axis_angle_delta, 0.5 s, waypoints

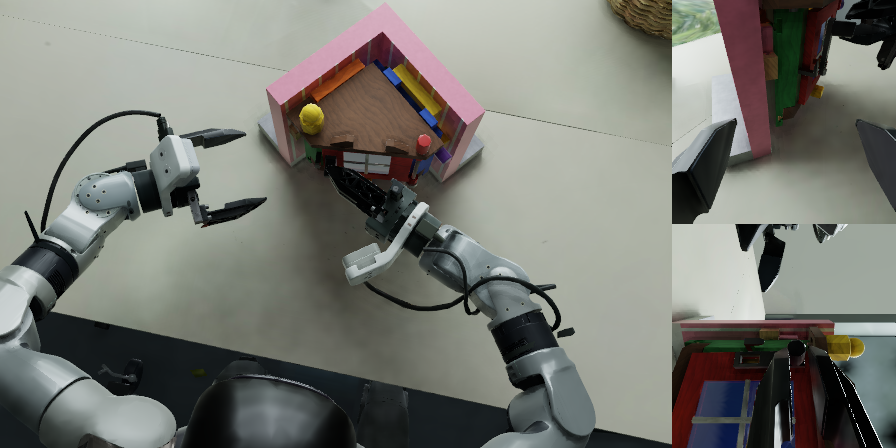R 336 21 155, 41 91 -2, 0 2 100, 11. L 334 128 121, 49 -85 -20, -87 -50 0, 82. Camera 77 -32 936, 25 5 -97, 20 -98 0

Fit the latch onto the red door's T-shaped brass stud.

right position: 0.3 0.0 -0.1; rotation: 0.64 0.77 -0.05 0.2; gripper: 0.0
left position: 0.0 0.0 0.0; rotation: -0.31 -0.94 0.13 0.1; gripper: 8.3
